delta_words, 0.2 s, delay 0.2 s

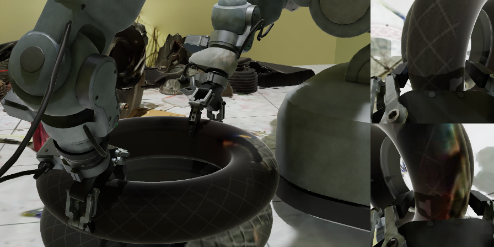R 28 343 928, -26 85 -46, 40 53 75, 90. L -120 346 644, 5 84 54, 39 -51 77, 90. Camera 475, 0 31 95, 100 0 0

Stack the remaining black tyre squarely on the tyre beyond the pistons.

R left 2 up 1 near 5 tipnear 1 open 11 L left 4 up 1 near 6 tipnear 1 ccw 1 open 11
